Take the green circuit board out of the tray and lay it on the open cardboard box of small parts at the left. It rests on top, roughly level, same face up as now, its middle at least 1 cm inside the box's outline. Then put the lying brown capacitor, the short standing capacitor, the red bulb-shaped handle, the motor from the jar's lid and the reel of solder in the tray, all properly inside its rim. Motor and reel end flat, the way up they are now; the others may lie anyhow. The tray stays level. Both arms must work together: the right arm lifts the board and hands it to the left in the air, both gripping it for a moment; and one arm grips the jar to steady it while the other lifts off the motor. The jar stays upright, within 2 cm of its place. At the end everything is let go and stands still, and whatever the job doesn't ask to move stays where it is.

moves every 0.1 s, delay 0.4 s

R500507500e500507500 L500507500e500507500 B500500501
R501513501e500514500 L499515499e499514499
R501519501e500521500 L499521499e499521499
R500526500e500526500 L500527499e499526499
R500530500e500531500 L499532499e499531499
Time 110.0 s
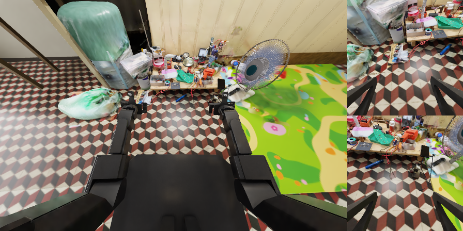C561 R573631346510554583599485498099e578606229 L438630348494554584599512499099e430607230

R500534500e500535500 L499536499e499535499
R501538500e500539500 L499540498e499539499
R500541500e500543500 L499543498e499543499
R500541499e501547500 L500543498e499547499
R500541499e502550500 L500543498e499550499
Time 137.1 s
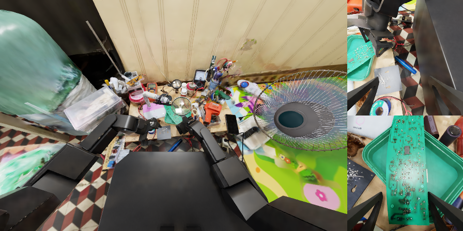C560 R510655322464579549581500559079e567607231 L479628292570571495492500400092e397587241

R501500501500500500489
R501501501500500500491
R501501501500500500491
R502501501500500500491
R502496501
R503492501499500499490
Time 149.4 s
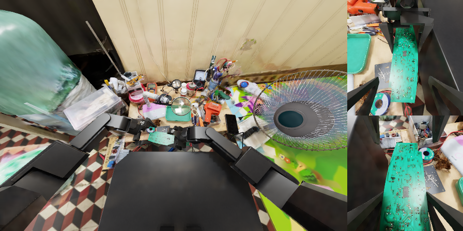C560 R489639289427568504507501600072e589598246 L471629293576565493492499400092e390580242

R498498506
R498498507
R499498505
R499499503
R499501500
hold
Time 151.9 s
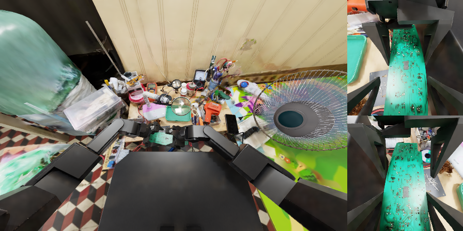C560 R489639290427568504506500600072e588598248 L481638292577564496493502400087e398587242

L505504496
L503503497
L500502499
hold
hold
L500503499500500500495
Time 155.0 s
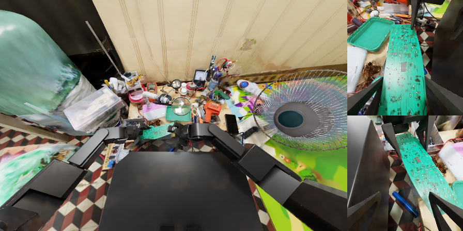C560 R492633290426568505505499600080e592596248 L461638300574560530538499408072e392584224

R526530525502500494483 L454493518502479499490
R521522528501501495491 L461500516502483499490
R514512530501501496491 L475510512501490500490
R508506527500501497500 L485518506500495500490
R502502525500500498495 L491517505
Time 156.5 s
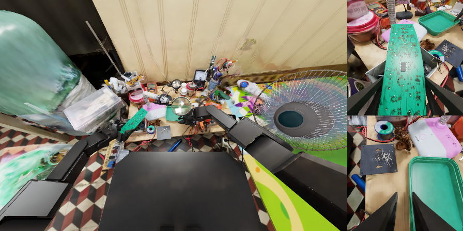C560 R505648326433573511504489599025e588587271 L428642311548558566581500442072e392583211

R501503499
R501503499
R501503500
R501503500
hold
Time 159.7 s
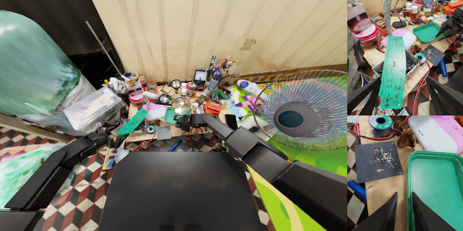C560 R502655319436574518515488598025e586593263 L428624299548557566581500441085e387573197

hold
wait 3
R498495501500500500512
R496488501500500501512
R489485498501502502521
R485486493501504502515
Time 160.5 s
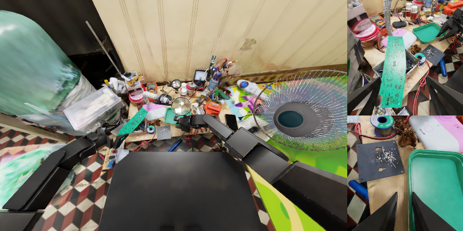C560 R502655318436574518515489598025e586593262 L428624299548557566581500441085e387573196

R476493479501507503517
R470497472502509503510
R460498467501508503513
R458496471501508503509
R455492485500505503509
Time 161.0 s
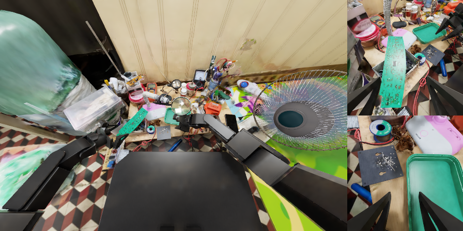C560 R500651318438575524524488596053e585595257 L428624299548557566581500441085e387573196

R452492493497502502505
R450493505496500501500
R449495509495498500500
R456494517496498499500
R459493518497498500500
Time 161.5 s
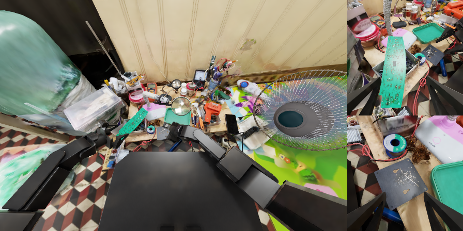C560 R483651306440574531537491593069e574602247 L428624299548557566581500441085e387573196

R468496512
R476499507498498499500
R487500504
R493497506
R495495506
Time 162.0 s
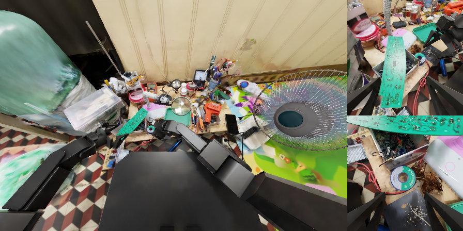C560 R464649310440576524535499594069e558603254 L428624299548557566581500441085e387573196

R495495505
R495495505
R495495505
R495496504
R496498502
R498500500
hold
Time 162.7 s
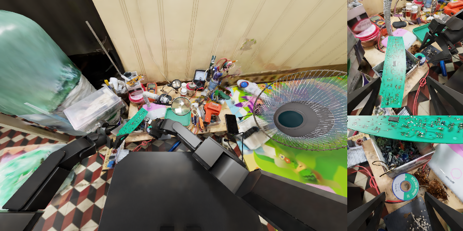C560 R462649310441577522535500594069e554602256 L428624299548557566581500441085e387573196

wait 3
R498507501
R495512501
R494517501
R493518502
R495517502
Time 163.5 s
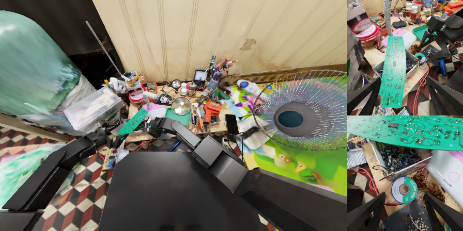C560 R461649311440577522534500594069e553602258 L428624299548557566581500441085e387573196

R497516502e496496511
R499510501e499497509
R501505500
R503503501
R503504500
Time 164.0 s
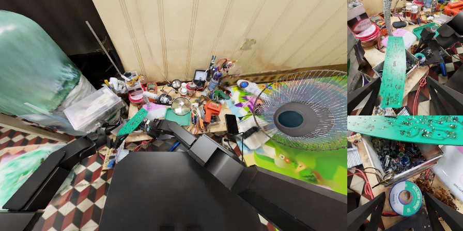C560 R457656312440577522534500594069e550601260 L428624299548557566581500441085e387573196

R503504500
R502503500
R501503499
R501502499
R501502499
R500502499
R500502499
R500502499
R500502499
R500502499
R500502499
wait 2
R500501500500500500472
R500502500500500500472
R500501500500500500484
R501501500500500500488
R503495499501502501488
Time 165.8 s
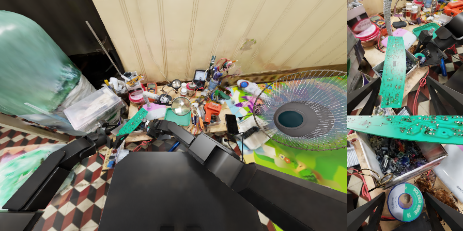C560 R457656312440577522534500594058e550600262 L428624299548557566581500441085e387573196

R507488498503505502488
R510482496505505505490e522507488
R512481494505504507490e525507486
R519484502504496512490
R523485510502490518490
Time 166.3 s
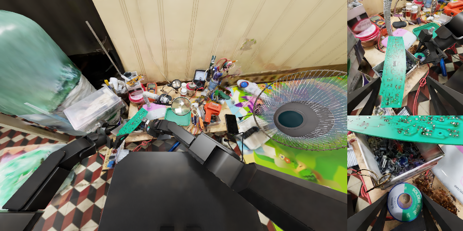C560 R458654313440576525537498593054e552600261 L428624299548557566581500441085e387573196

R535492522502489516490
R540492534504490515490
R538493536503491514490
R535496530501492513490
R535503530498502503490
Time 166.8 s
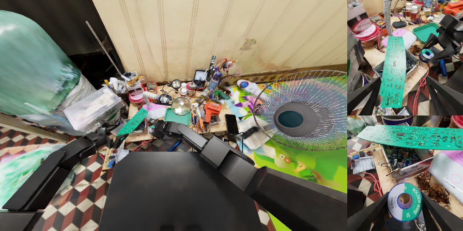C560 R465648310420557519526503597054e564599261 L428624299548557566581500441085e387573196

R537509533496511493490
R533503532495517492490
R531502532495520489490
R528500526494520490490
R526500523494519491490
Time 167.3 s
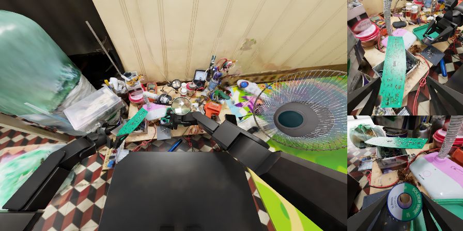C560 R482646325413546516521506598054e575592271 L428624299548557566581500441085e387573196

R520503520496516492490
R514505517497512492490
R505509507498505492490
R495510502500501494490
R493510501500500495490
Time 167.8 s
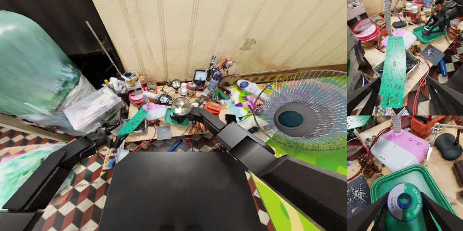C560 R499650341436567538556506583054e577593268 L428624299548557566581500441085e387573196

R495511500499500495490
R497505503500500497490
R497501503
R498501502
R499501502
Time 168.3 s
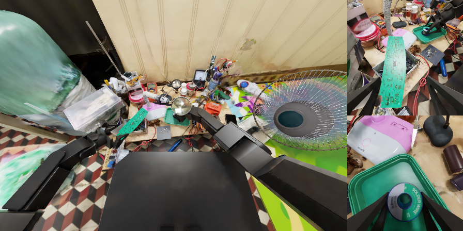C560 R501656342447575539561502579054e575594268 L428624299548557566581500441085e387573196

R499501502
R499500502
hold
hold
hold
hold
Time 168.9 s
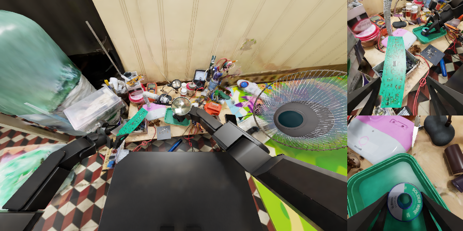C560 R500656342447576539561501580054e574593269 L428624299548557566581500441085e387573196

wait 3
R499500500500500500514
R499501500500500500513
R499500500500500500510
R500500500
hold
hold
R500493500502499503500
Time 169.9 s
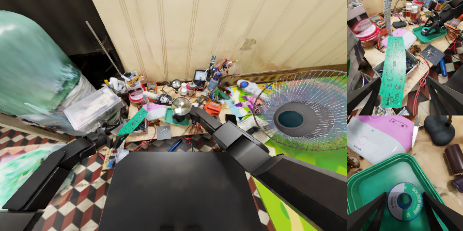C560 R500656342448576539561501580065e574593269 L428624299548557566581500441085e387573196

R501486499504499505500
R500480501507501508500
R502480503508503509500
R501490501507504507481
R496496502506505507481
R496499503505504505481
R495501502503503504492
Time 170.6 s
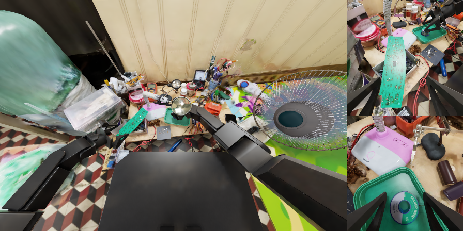C560 R498646346441566546561498580065e575594268 L428624299548557566581500441085e387573196

R496504497501502503495
R500508495
R504510494
R504511494
R504511493
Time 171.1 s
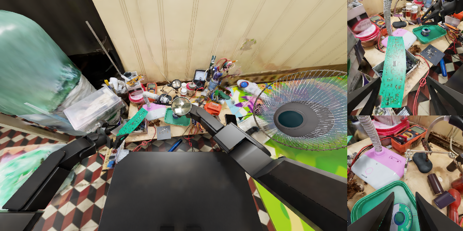C560 R495641350438555556565495576037e575595266 L428624299548557566581500441085e387573196

R504510493
R503509494
R502505498
R502502501
hold
hold
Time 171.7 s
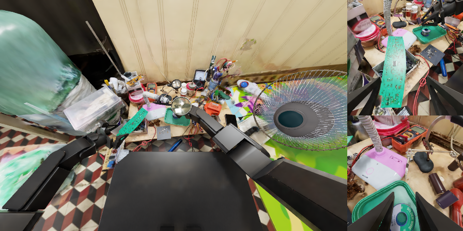C560 R495643348439556556565496576037e574595266 L428624299548557566581500441085e387573196

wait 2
B505497500
B509494500
B513491500
B515489500
B516488500
B516488500
B516488500
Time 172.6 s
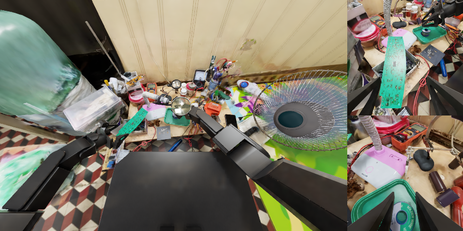C560 R496644349439556556566496575037e575595266 L428624300548557566581500441085e388573197

B516488500
B516488500
B517488499
B517488499
B517488500
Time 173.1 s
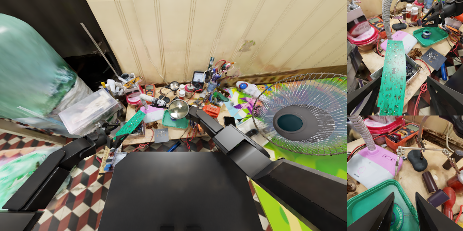C560 R499643349440556557567496574037e576595264 L430624301550557565580500439085e387572199

B516488500
B516488500
B516488500
B516489500
B516489500
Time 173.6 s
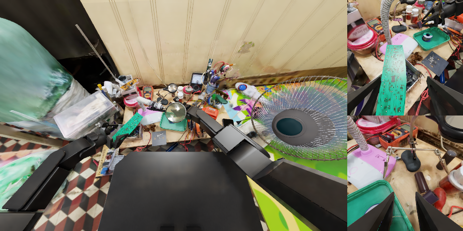C560 R499646350439556556566496575037e577598266 L431627301549557566580500440085e389576198

B517489500
B517488499
B517488499
B513491500
B509494500
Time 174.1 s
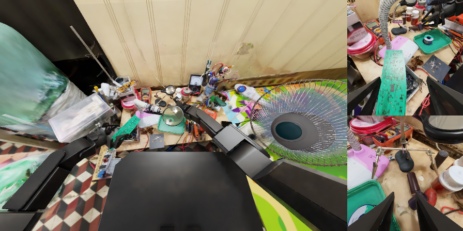C560 R498645349439556556566496575037e576597266 L429626301549557566580500440085e388575198

B505497500
hold
hold
hold
hold
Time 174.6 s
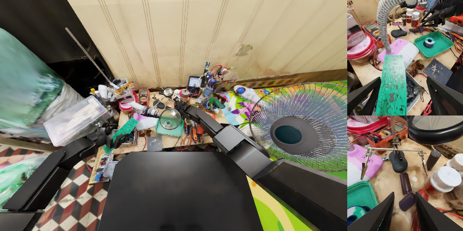C560 R500645349439556556565496576037e579597267 L432626300548557566581500441085e391574197

R498500500499497495500
R497499501498494491500
R494494505499492489500
R493489510501492488500
R492490509500491488500
R491494505499491487500
R490498506499493490500
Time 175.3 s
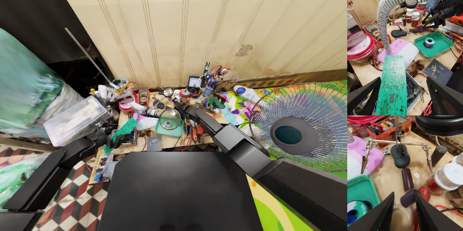C560 R500647348442565549560493580037e578595269 L432626300548557566581500441085e391574197

R489501506499494493500
R492506505499495493500
R494508505499496493500
R495508505499496494500
R493507506499496495500
